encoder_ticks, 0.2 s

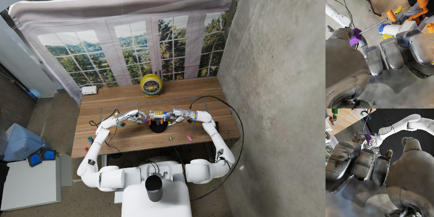R joints -43 -53 -20 -94 40 43 57, 392 -95 337, -50 78 -39, -75 -61 -25, 31, tips -38 -145 238, -36 -185 239, -11 -149 138, 8 -150 135, 27 -154 126. L joints 44 49 20 -95 -30 -21 -47, 453 64 281, -49 -81 -31, 87 -47 -14, 11, tips -49 157 229, -49 176 230, -27 152 133, -6 155 129, 17 164 122. Camera -182 -35 1406, 55 -3 -84, -7 -100 -1
1561,1446,1818,978,2505,2542,2702,31,-38,-145,238,-36,-185,239,-11,-149,138,8,-150,135,27,-154,126,2544,2607,2275,966,1712,1813,1517,11,-49,157,229,-49,176,230,-27,152,133,-6,155,129,17,164,122

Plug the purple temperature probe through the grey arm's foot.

1561,1446,1818,978,2505,2542,2702,34,-37,-146,238,-35,-184,238,-11,-149,138,8,-150,135,27,-154,126,2527,2615,2259,989,1768,1798,1518,0,-49,157,230,-49,176,230,-27,152,133,-6,155,129,17,164,122
